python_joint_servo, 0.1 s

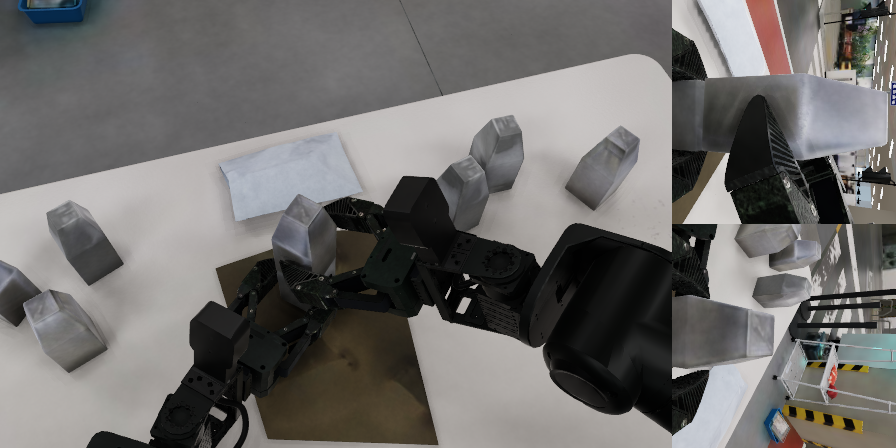R joints -27 -30 38 -100 -33 32 8, 568 -7 123, 64 64 -42, 71 -70 1, 65. L joints -20 19 -38 -76 20 1 -14, 565 -19 49, 69 -68 -25, -70 -71 0, 49. Camera 232 42 745, 48 -14 -87, -27 -96 0
right.servo_j([-0.472, -0.524, 0.670, -1.745, -0.571, 0.556, 0.141])
right.gripper.move(0.065)
left.servo_j([-0.357, 0.333, -0.670, -1.320, 0.356, 0.017, -0.240])
left.gripper.move(0.049)

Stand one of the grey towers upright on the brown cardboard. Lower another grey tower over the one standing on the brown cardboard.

right.servo_j([-0.467, -0.523, 0.668, -1.746, -0.575, 0.556, 0.143])
right.gripper.move(0.066)
left.servo_j([-0.356, 0.336, -0.670, -1.326, 0.357, 0.028, -0.239])
left.gripper.move(0.038)
